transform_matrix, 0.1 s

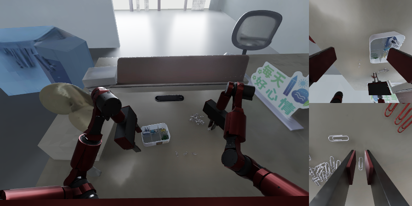R 599 -338 12, 0 0 -100, -88 -47 0, 16. L 448 72 127, 0 -34 -94, 100 0 0, 92. Base. Head 0 45. Camera 92 -5 717, 71 0 -71, -1 -100 -1
right matrix: 0.474 -0.881 -0.001 0.599 -0.881 -0.474 0.002 -0.338 -0.002 0.000 -1.000 0.012; gripper: 0.016
left matrix: -0.005 1.000 0.000 0.448 0.940 0.005 -0.341 0.072 -0.341 -0.002 -0.940 0.127; gripper: 0.092
base: 0.000 0.000 0.000
head: 0.000 0.780

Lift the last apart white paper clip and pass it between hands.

right matrix: 0.474 -0.881 0.000 0.600 -0.881 -0.474 0.003 -0.337 -0.002 -0.001 -1.000 0.012; gripper: 0.010
left matrix: -0.007 1.000 0.001 0.448 0.940 0.006 -0.341 0.072 -0.341 -0.002 -0.940 0.127; gripper: 0.091
